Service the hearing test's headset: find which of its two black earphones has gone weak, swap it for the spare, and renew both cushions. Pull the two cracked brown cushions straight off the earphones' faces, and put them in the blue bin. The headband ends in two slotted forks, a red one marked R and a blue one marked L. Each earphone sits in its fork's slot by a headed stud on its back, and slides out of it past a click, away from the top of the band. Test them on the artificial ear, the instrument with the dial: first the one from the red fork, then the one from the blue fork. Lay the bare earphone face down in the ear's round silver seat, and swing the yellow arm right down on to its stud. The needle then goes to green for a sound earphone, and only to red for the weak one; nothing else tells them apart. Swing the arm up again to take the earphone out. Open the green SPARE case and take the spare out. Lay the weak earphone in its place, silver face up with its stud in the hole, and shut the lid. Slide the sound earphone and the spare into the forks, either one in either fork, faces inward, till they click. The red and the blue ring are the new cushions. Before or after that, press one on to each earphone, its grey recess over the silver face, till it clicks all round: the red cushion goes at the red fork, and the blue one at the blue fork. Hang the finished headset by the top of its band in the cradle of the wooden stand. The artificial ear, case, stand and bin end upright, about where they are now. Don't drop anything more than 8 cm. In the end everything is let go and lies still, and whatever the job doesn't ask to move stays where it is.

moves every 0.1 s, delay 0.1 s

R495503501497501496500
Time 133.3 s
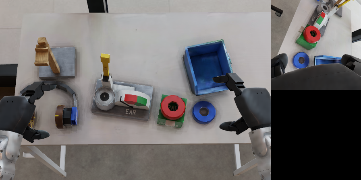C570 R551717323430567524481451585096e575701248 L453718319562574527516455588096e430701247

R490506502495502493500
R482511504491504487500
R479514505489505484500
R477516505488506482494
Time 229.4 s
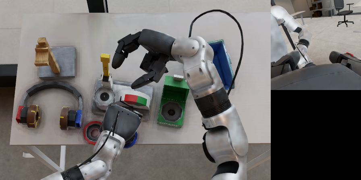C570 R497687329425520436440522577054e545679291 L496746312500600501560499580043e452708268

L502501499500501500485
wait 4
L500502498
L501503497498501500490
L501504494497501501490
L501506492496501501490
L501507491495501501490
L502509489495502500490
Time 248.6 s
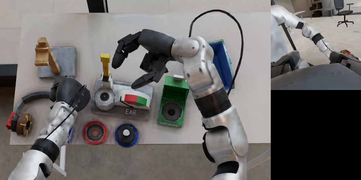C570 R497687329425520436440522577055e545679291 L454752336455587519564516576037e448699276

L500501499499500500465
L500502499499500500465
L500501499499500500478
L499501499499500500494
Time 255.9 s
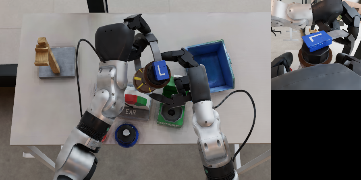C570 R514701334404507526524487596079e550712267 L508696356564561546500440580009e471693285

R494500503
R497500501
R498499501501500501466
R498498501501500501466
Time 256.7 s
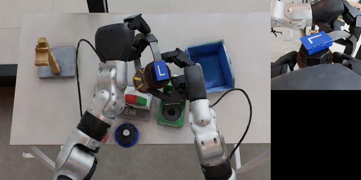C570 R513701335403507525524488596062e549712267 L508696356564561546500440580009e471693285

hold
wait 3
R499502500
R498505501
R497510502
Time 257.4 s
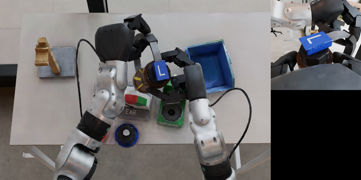C570 R512701335403507525524487596062e548712267 L508696356564561546500440580009e471693285

R497515502
R498513501
R498512501 L502499500
R498512501
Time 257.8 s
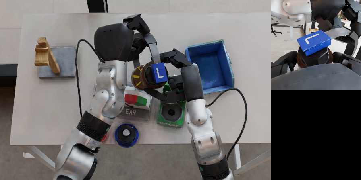C570 R511705336403506525524487596062e548712267 L507696356564562546499440580009e471693285

R499512502
R499508501
R499508501
R498509501
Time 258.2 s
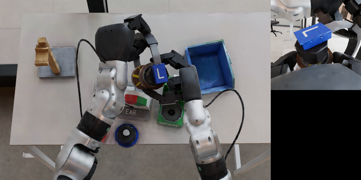C570 R511708336403506525524488596062e547713266 L508696356564561546500440580009e471693285

R498509501
R499506500
R500503499
R500502499
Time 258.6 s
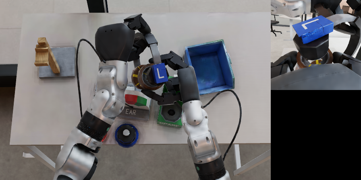C570 R510710337403507525524488596062e547713266 L508696356564561546500440580009e471693285

hold
hold
hold
hold
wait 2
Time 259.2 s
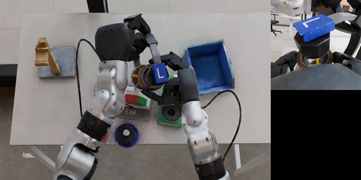C570 R510710336403507525524488596062e548713265 L508696356564561546500440580009e471693285

hold
R510499497
R519499495
R528498495500499495490 L500493507
R531498497499499491490 L499486514
R530501500498499485490 L499487514
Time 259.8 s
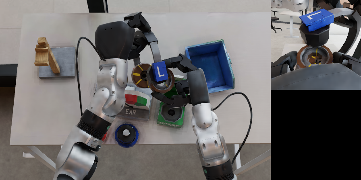C570 R520711335404516524522486596062e553711264 L508692359564561547500439580009e472691286

R528504501496499482490 L498495509
R527505503496499479490 L498510495
R527506503496499478490 L500520483
R528506503496500478490 L501513484
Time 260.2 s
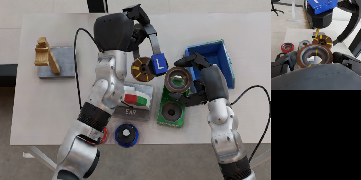C570 R528712336410537521516484597062e560707266 L507696358565561545499442581009e472689287

R530507504496500478490 L502501492
R530506504496501478490 L501497498
R531506504496501478490
R531505504497501478490
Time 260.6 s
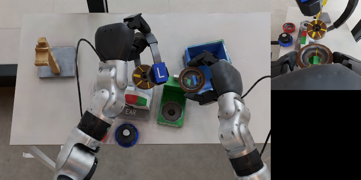C570 R537715337423561517510485598062e566701268 L508696356565561546499440580009e471693285

R532505505497501478490
R531504505497500478490
R532504505497500478490
R533504505498501478490
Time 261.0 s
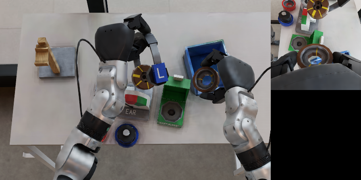C570 R546718338442580513504487599062e569696270 L508696356564561546500440580009e471693285

R533504505498501478490
R527508509498501478490
R521514512498502478490
R509522517499502480490
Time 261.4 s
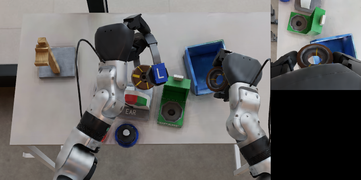C570 R552723341466594509498490599062e567693273 L508696356564561546500440580009e471693285

R502524518499502483490
R501522517500503486490
R506514512501504489490
R506510511501503492490
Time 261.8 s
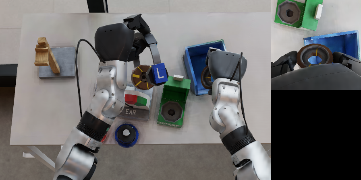C570 R550732345479598507496492600062e561695278 L508696356564561546500440580009e471693285

R505506511501503493490
R503506511501503494490
R504504509502503495490
R505503508502502496490
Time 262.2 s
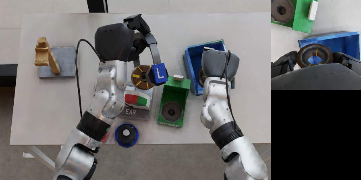C570 R548736347485599507496492600062e557696280 L508696356564561546500440580009e471693285

R505501507502502496490
R504501507501502496490
R504501507501502496490
R505500507501502497490
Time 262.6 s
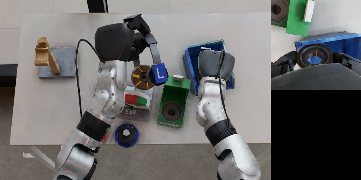C570 R547738348489599507496493600062e554696282 L508696356564561546500440580009e471693285

R505498505502502498490
R506496504502502498490
R505495504502502499490
R505495503
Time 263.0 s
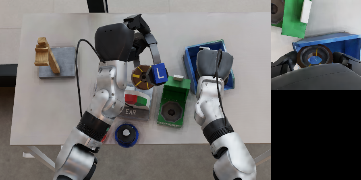C570 R547739349490599507496492600062e552696282 L508696356564561546500440580009e471693285

R505495503
R505494503
R505495503
R504497502
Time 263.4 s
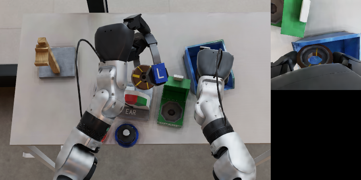C570 R548738349490599508497491600062e552696283 L508696356564561546500440580009e471693285

R503498502
hold
hold
hold
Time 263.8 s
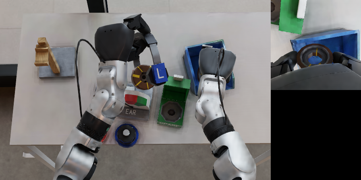C570 R549737350491599509498491600062e552695283 L508696356564561546500440580009e471693285

hold
R500500500500500500518
R499500500500500500518
R499500500500500500513
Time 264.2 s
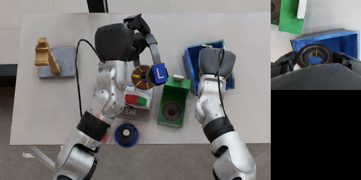C570 R549737350491599509498491600065e552695283 L508696356564561546500440580009e471693285

R500500500500500500510
R500500499500500500508
R500500499500500500506
R500500499500500500506
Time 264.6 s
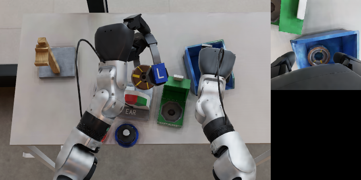C570 R548737350490599509497490599070e552695283 L508696356564561546500440580009e471693285

R502502499499501499505
R502502499499500499505
R501502499499500500505
R499493495500499500505
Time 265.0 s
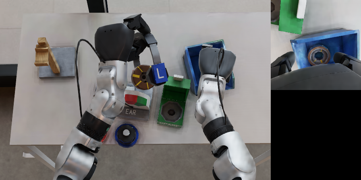C570 R549737350491599509498491600070e553695282 L508696356564561546500440580009e471693285

R499485490500500500505
R496473488500499504506
R493465487500497510506
R493475492500497509505
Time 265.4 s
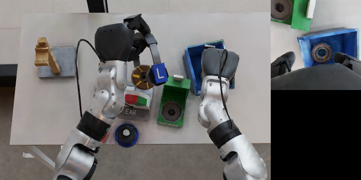C570 R549730346488599508497491600071e559694280 L508696356564561546500440580009e471693285

R490473493499496514506 L502494500499501495494
R489469493498496518506 L503489499499502491494
R492474495499496515506 L503489499499501491494
R489472494499495517507 L506484497499503487494
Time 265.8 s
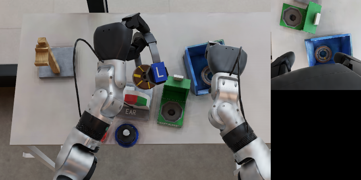C570 R547720344473596506494492599072e565691278 L508694356568557545496441581009e471693285

R490467493498495519506 L507481497497504483494
R490459492499495523507 L508478496497505478494
R489457492499494524507 L508478496497506478494
R492468495500495517506 L507483497499505484494
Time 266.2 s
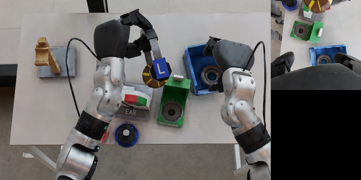C570 R545709341453588501490493599074e568688276 L509688355581543541488445583009e472693285

R492468495500495517507 L506484497498504484494
R491464494500495519506 L507482497498505482494
R493470495500496515506 L506485497499504486494
R493470495500496515506 L506484497499504486494
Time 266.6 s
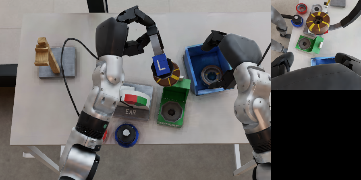C570 R543699339438579497486493599076e570685276 L510684355589528537481450584009e473694284

R493470495500496515506 L506484497499504485494
R494469495500496516506 L507483497499505485494
R495469494500496516506 L507481497499505483494
R495467494499496517506 L508480496498506480494
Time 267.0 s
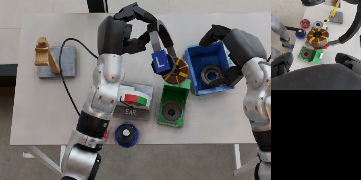C570 R541690337427568493483492598078e570683276 L512679354593514534476454586009e474693284

R496475496500497513505 L507483496498505482494
R498487498500498508505 L505485497499504486494
R500495499500499504505 L505488498499504489494
R500496499500499503505 L506490498499503491494
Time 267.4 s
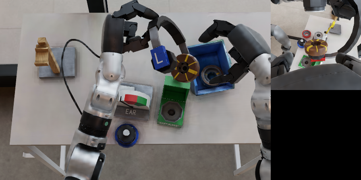C570 R540685336422561491482491598078e570682277 L513675354595497530472461587009e476693284

R499496499500500502505 L505493498500503494494
R499496499 L505495498500502497494
R500497499 L504496498
R500497500 L504497498
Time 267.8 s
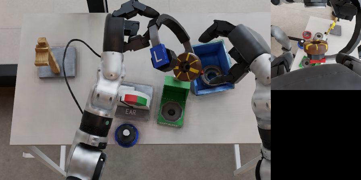C570 R540684336421560490482491598079e570682277 L513674354596493529471463588009e477692284

L504497498
L504496498
L504497498
L503498499
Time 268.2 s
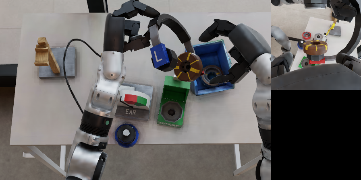C570 R540684336421560491481491598079e570682277 L514673353596492528471463588009e477692284

hold
hold
hold
hold
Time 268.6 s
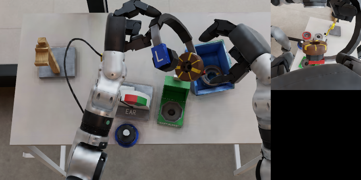C570 R540684336420560491482491598079e570682277 L514673353596492528471463588009e477692284

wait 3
R495504499500500499500
R489508499501500497500
R484511499501500496500
R484513499500501495500
R488512499500502495500
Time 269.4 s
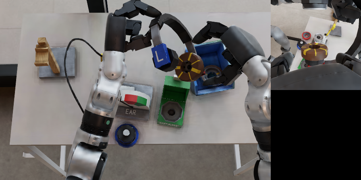C570 R535686336422562491481490598079e569683277 L514673353596492528471463588009e477692284

R491511499500501496500
R493509500500501496500
R494508500500501497500
R494507500500501497500
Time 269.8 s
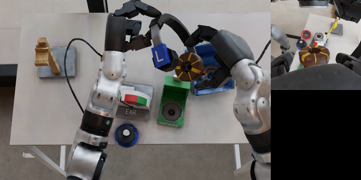C570 R532689335424565491482492598079e568684278 L514673353596492528471463588009e477692284

R493506500501501497500
R493507500500501497500
R495505500501501497500
R498503501
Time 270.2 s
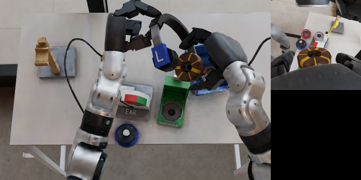C570 R530691335426566492482492598079e567685278 L514673353596492528471463588009e477692284

hold
R500501501501500499466
R500501501501500499466
R500500501501500499475
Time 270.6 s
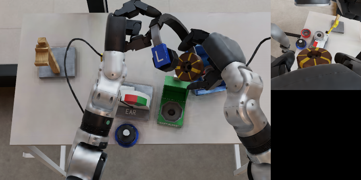C570 R529691335426567492482492598062e567685279 L514673353596492528471463588009e477692284

R501500500500500499487
R501500500500500500487
R500500500500500500487
hold
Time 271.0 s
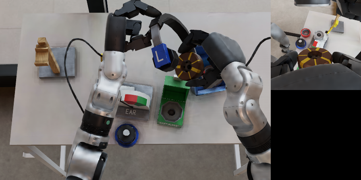C570 R529691335426567492482492598062e567685279 L514673353596492528471463588009e477692284

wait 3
R498498500
R496496499
R493492498
R489488497
R487486497
R486486497 L500502500
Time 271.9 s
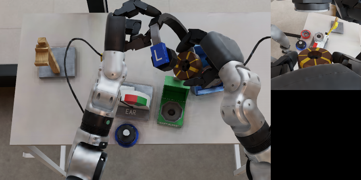C570 R527687334426567493482491598062e566683280 L514673353596492527472462588009e477692285

R490490497
R491492497
R495496498
R497499499
